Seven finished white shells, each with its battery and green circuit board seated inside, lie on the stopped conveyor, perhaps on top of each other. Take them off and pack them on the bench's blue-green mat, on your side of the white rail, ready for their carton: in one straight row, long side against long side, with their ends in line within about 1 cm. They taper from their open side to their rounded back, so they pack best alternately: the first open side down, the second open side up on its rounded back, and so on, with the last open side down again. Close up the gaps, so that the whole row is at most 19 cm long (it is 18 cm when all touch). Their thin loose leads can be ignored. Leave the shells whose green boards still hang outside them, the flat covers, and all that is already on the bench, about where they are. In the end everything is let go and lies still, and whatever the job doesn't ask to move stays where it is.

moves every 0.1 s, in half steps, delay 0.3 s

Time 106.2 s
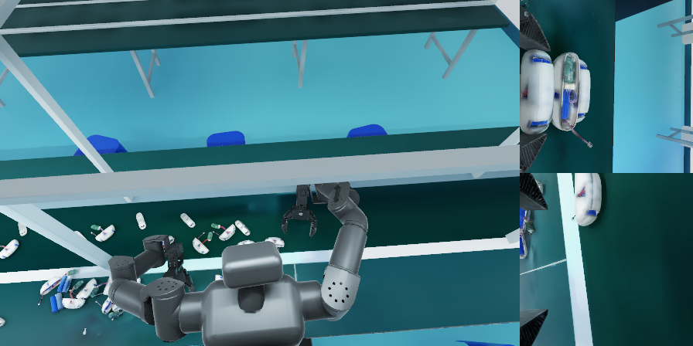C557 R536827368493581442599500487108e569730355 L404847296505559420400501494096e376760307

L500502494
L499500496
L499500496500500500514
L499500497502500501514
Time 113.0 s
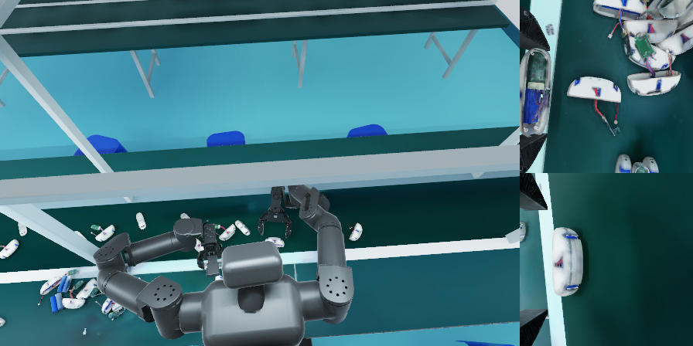C557 R508837370493581442599500487108e546744356 L438825332497596471401493487096e370742313

L403506426450502493490
L405510422450504491490
L417518430456502493490
L432524440462502493490
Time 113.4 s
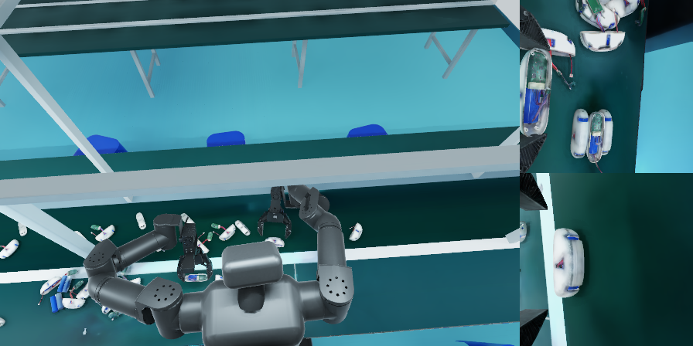C557 R508837370493581442599500487108e546744356 L419824316502579439400496492096e367741308

L455528461472502494490
L471532475480502497490e530524536
L487520489490500499490e521508531
L489506500
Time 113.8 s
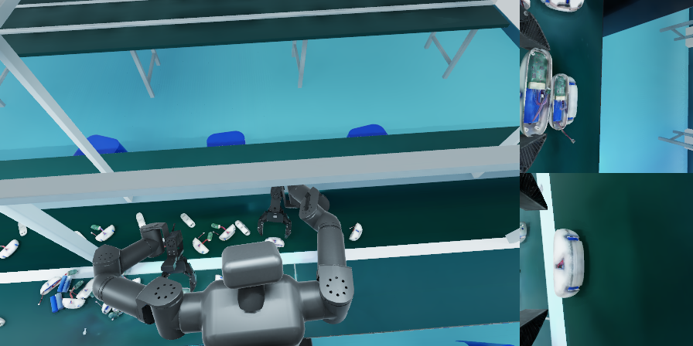C557 R508837370493581442599500487108e546744356 L405829303505558419400501494096e369746310

L496500505
hold
hold
hold
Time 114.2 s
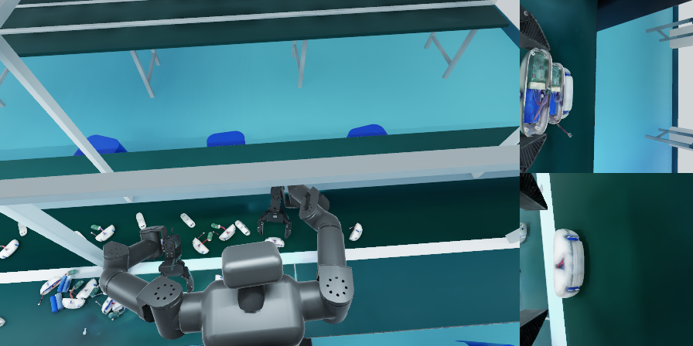C557 R508837370493581442599500487108e545746355 L404831302505556417400501494096e372749312

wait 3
R498526493 L496534505508496503490
R496552486500498500500 L495568509513492505490
R495558477 L497562501508494503490
R493550476 L502542494
R495534483e476538477 L502526494
R498522489 L501516496e513508511
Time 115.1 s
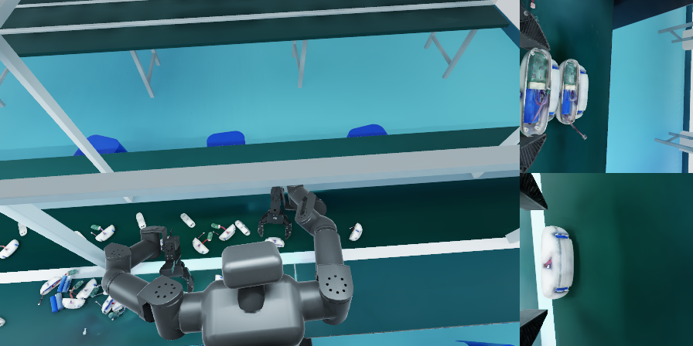C557 R508844369494581442599500489108e541751352 L403840303506561421400499491096e374751313

R499512496498500499473 L501510498e509500512
R499504497498500499473 L498504499
R497502497497498501477 L498502499499500502514
R499504497497498501487 L498502499499500502513
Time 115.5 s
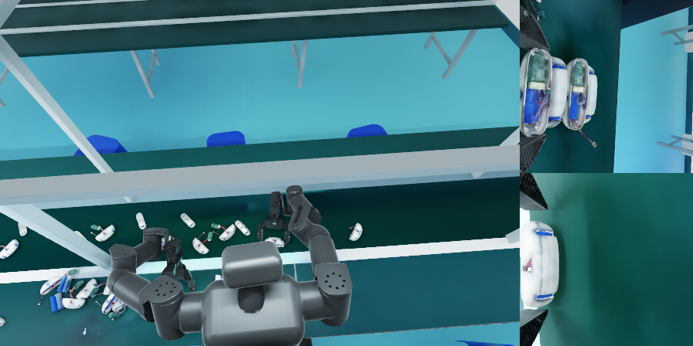C557 R508849367493582443599499488105e536757349 L403844302507561421400500491096e376754314

R499502497497500501486 L500502500500500500510
R499502497497500501486 L500500500500500500505
hold
hold
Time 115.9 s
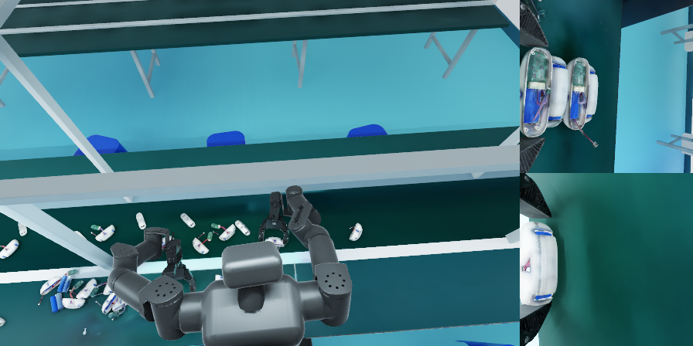C557 R507849367493582443599500488096e536758348 L403844302507561421400499491107e377754314

hold
hold
R500488500 L500498500
R500474500 L499498502
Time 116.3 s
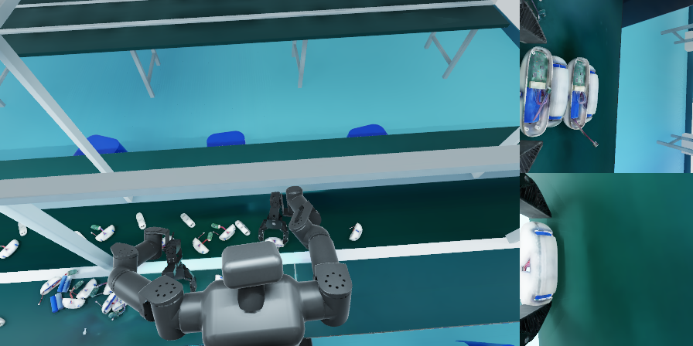C557 R507849367493582443599500488096e538757349 L403844302507561421400499491108e377754314

R499442504e596406551 L499482508
R509414512 L497470514
R496434511503514497490 L496446528
R492470510503528491490 L496430537
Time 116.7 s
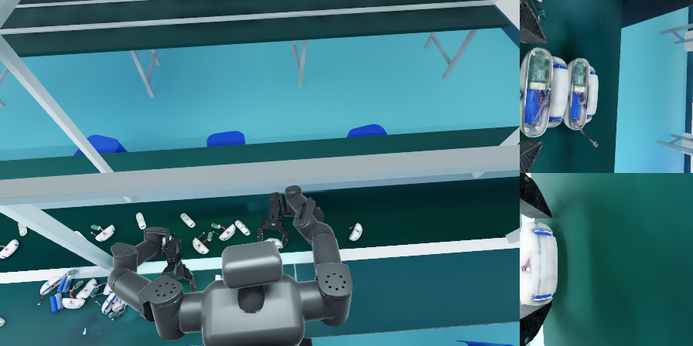C557 R508843365494581441599498488096e546749353 L403842303507560421400499491108e375752315

R499486504502536484490 L511446546509490510500
R494486504502544482490 L528468548516482521500
R492484506500546483490 L549478560521474524500e474444491
R494486506500546483490 L562482571525466526500e479450493
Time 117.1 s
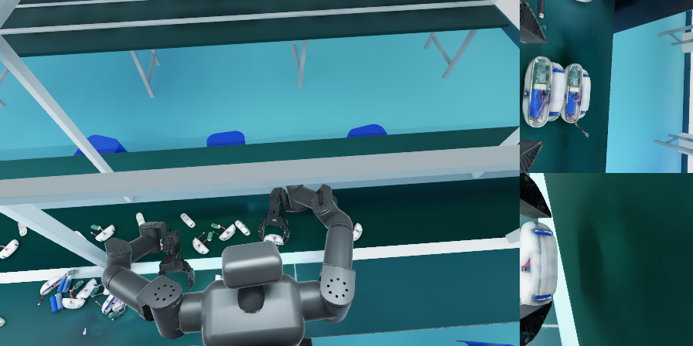C557 R506837366488582444593490466096e559736357 L404832311507563423401494486108e371744315

R492488506500546483490 L564486571525464526500
R492488506497546484490 L566488570526464524500
R489490507495548483490 L568490571524462521500
R489490507495548483490 L569492569525460519500
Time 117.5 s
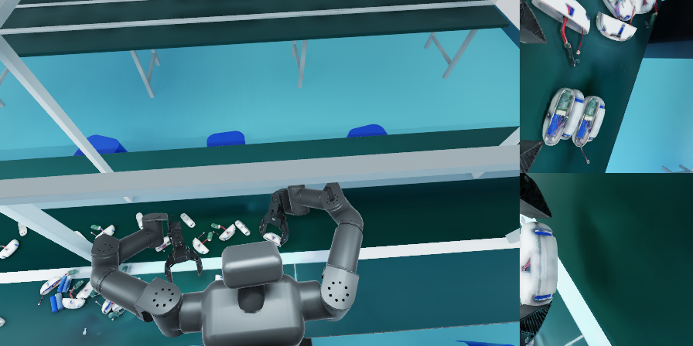C557 R505836366481583448577480439096e565729357 L415830323511575435409480462108e368736313

R489490507495546485490 L569494569523458519500
R488490509494546487490 L572492568522458516500
R488490509491546488490 L574492566521458512500e514512520
R487490508491548488490 L574494566521456512500e519520524
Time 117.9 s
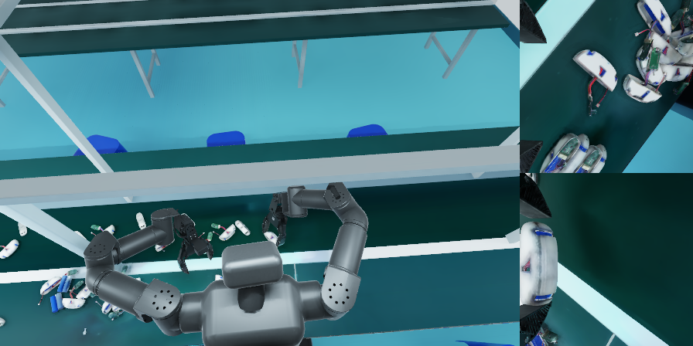C557 R503835367472584453543467416096e568725356 L430829340515588456433476430108e368733314

R486492510491548488490 L575498563519454507500
R487490508489546490490 L576498561518456504500
R487492508487546489490 L573498564518454504500
R488494509486548491490 L577496563518454502500
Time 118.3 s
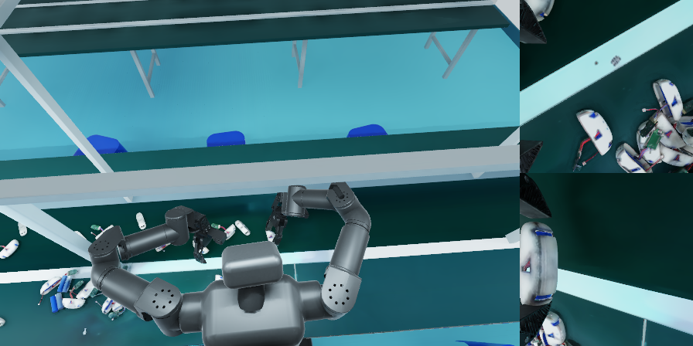C557 R501834367465584457512459410096e570725356 L443828353519594473459483410108e371736319

R488494509486548491490e513520492 L567498556515460499500
R488496509484548490490 L561498545512466496500
R483494507483546494490 L544500532508474496500
R487496508483546494490 L534500525505482498500
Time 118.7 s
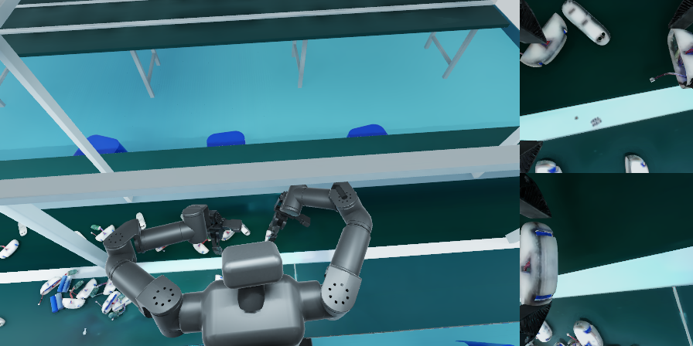C557 R499834368458583462477450416096e571726355 L457828366522597493491495400108e379742326

R490496509481548493490 L517502512503490499500
R490496509479546495490 L508500503e505512498
R490496509478546496490
R490498509478546496490
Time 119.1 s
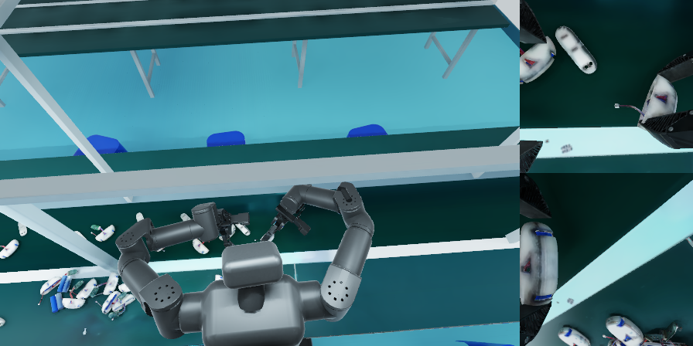C557 R496833368450580467448442437096e574730353 L463828372524597501505500400108e385747329

R491500507476546496490
R491500507476544496490
R490500509475544498490
R492498510473544497490e525528477
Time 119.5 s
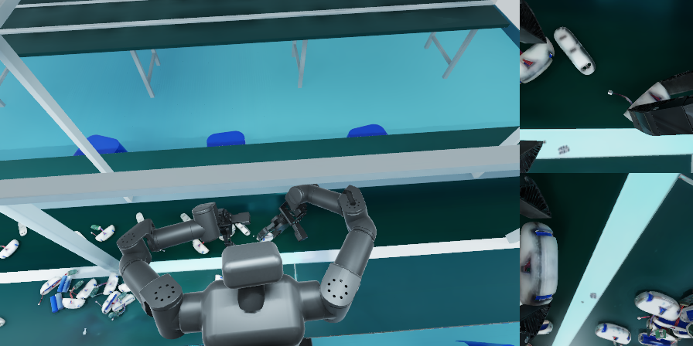C557 R493832369442577472430436469096e577734351 L463828372524597501506500400108e385749329

R494500506473542499490e526530475
R489500507472544501490
R492502506470542500490
R491500501470540500490
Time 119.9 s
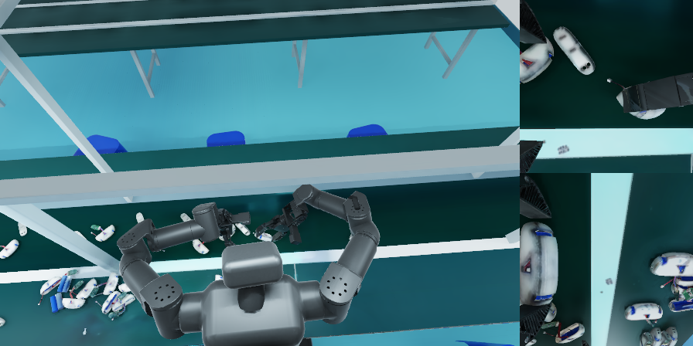C557 R491832371435573477425435505096e581739347 L463828372524597501506500400108e386749329

R493502502468540499490
R491500501468538501490
R493502502468538501490
R491502501467538503490e520520473
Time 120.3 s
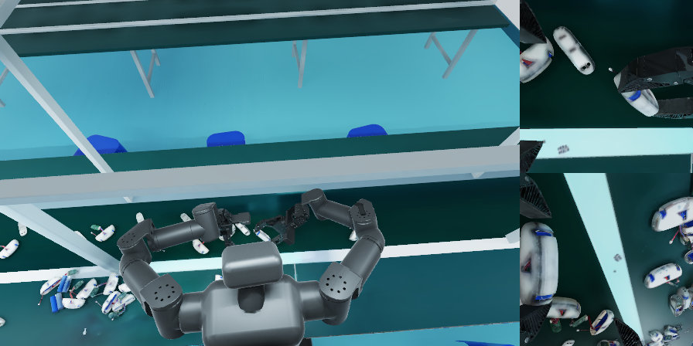C557 R489832372429568482432440543096e586742343 L463828372524597501506500400108e386749329

R492502499466536505490e518522474 Le498488506
R489502502464536504490 Le498488506
R490502503464536504490
R489500502464534506490
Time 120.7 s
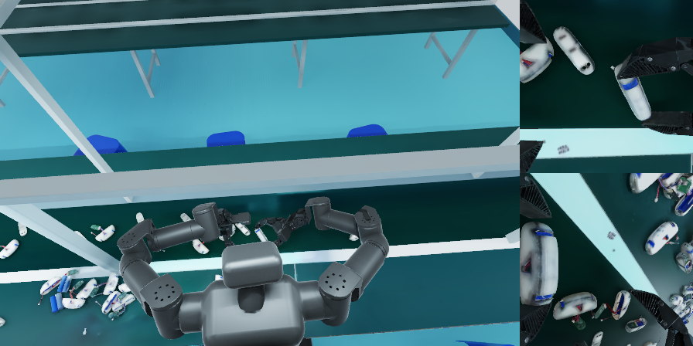C557 R487832372423562486450454573096e590745338 L464828371525597501506499400108e386748329

R490502503464534506490
R490502505464532506490
R492502504466528507490
R495504502470524506490e506518483
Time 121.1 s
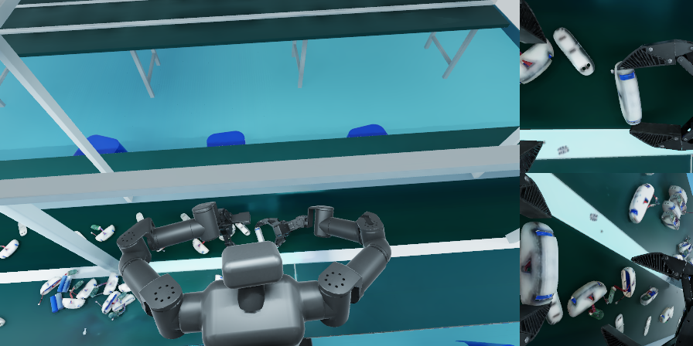C557 R485833373418556491473476593096e592748335 L464828372524597501506500400108e386747330

R497502501480516503490e505516485
R497500501486512504490
R499496504492506504490
R501498504
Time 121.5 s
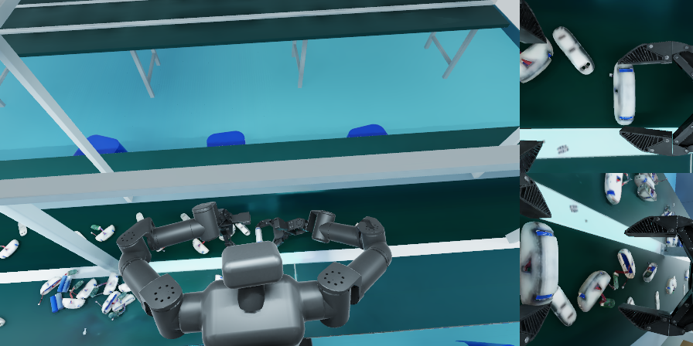C557 R484835373414551494492497600096e592751332 L464828372524597501506500400108e385747330

R500496506
R498496506
R498496506
R498494506
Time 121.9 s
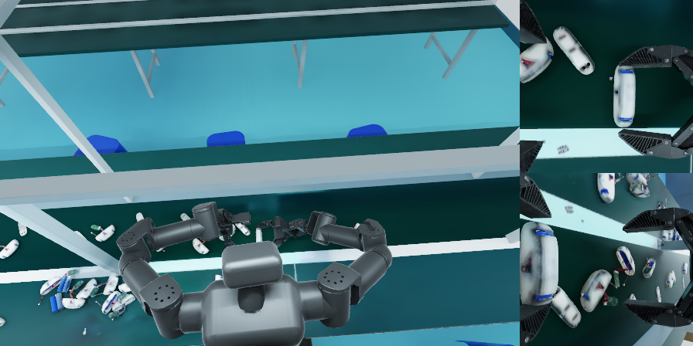C557 R484835373414550494493500600096e593751331 L463828372524597501506500400108e385747330

R497496503
R497498501
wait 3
R499526502
R499554504
R501562496
R503550492
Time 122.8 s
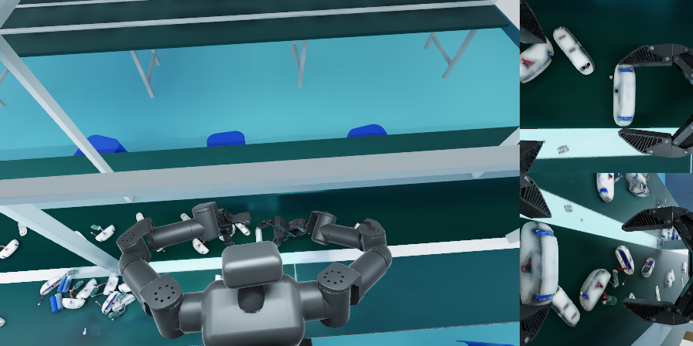C557 R483835374413549495493499600096e591753332 L463828372524597501506500400108e385747330

R502532494
R502524494
R501514496
R502510494
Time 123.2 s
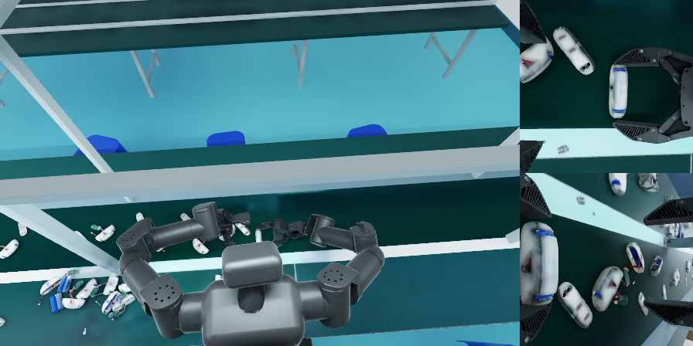C557 R483845374413550495494499600096e587758332 L463828372524597501506500400108e385747330

R501506496500500500514
R501504496500500500513
R501504496500500500511
R503504497501500498506
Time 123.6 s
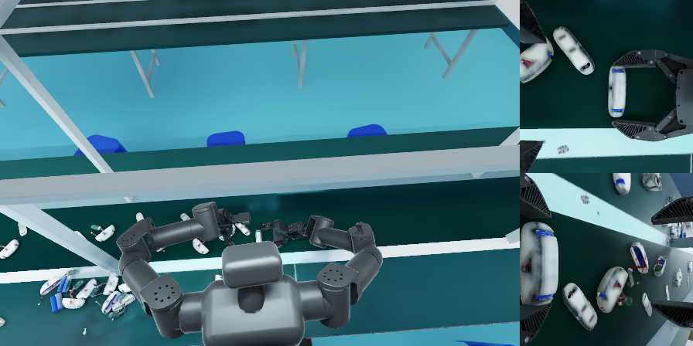C557 R483846374413550495494499600097e586759332 L463828372524597501506500400108e385747330

R503504497
hold
hold
hold
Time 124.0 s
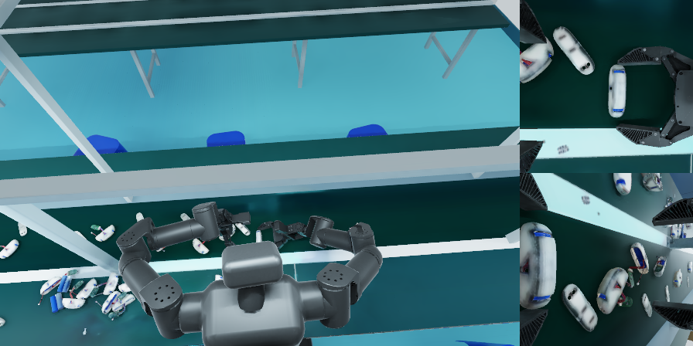C557 R483846374413550495493499600108e586759332 L463828372524597501506500400108e385747330

R502500501
R502496501
R510482501 L529496502
R516470502 L558490504
R530446504e543472481 L592506503
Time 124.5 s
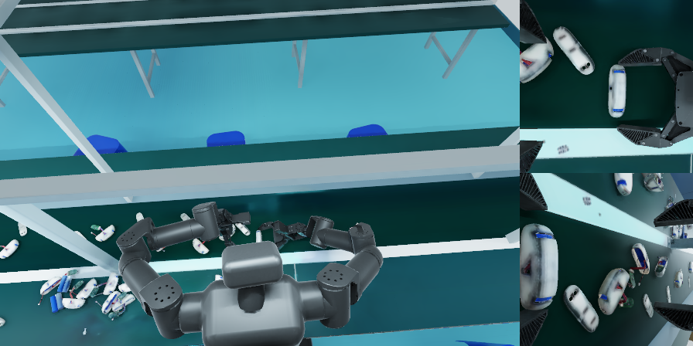C557 R484846373414550495494499600108e587758331 L463828372524597501506500400108e388748331

R539426503e554460474 L604528505
R562438509500506500500 L594540499
R578460508499510496500 L576540501
R605478509499516491500 L549540500e545514512
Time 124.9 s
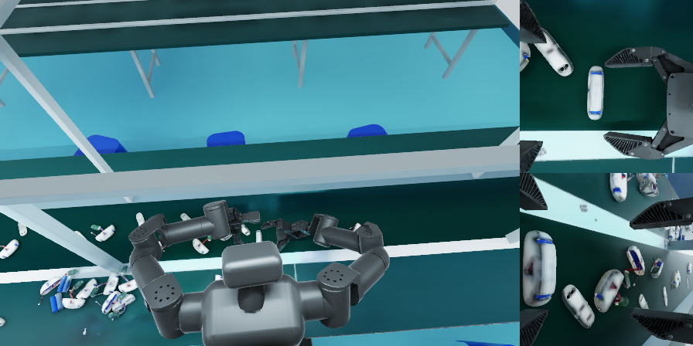C557 R490837373414550495493499600108e594753328 L479830373524597502506500400108e397752336

R622482509499518491500 L533536497e530508506
R633490509497520490500 L513518500
R631492506496518492500 L507504498
R630494506498518493500e535470442
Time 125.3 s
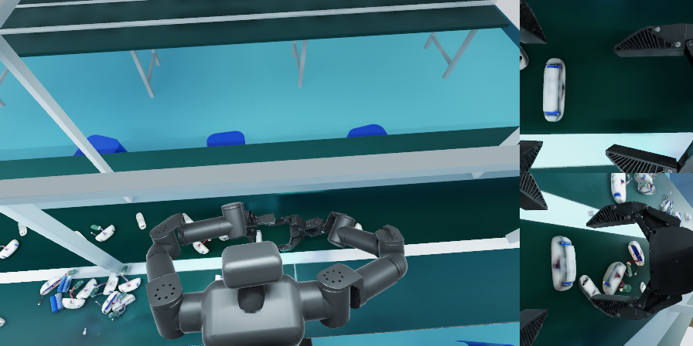C557 R510831375416555503503500600108e605743320 L490837374524597501506500400108e409756339

R633500507499520491500e530472445
R633502507498522493500
R633502507498522495500
R635502508498520493500
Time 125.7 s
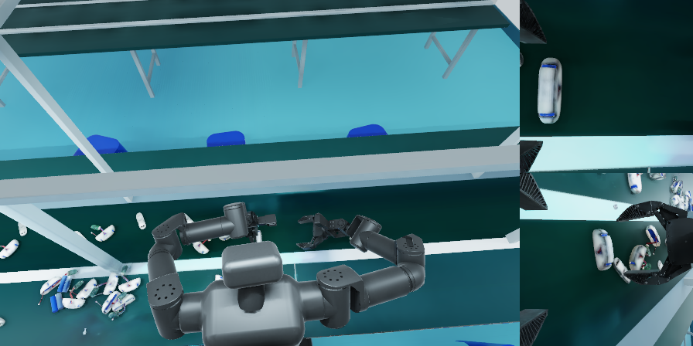C557 R536829377420559513517501599108e613735310 L490838374524597501506500400108e410756339

R636504506498520493500 Le498488506
R634506505498522495500 Le497486508
R634510505499522496500 L498498506
R634512505499520496500
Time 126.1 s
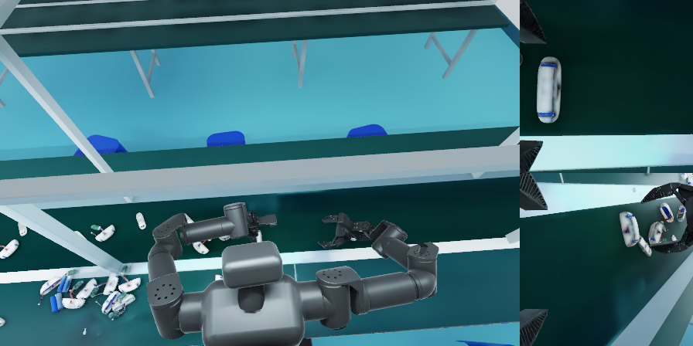C557 R563829379425562524531500595108e616731303 L491838373525597501506499400108e410756339

R634516505499520496500
R614518507499518497500
R597520502499516497500
R566524504501510498500
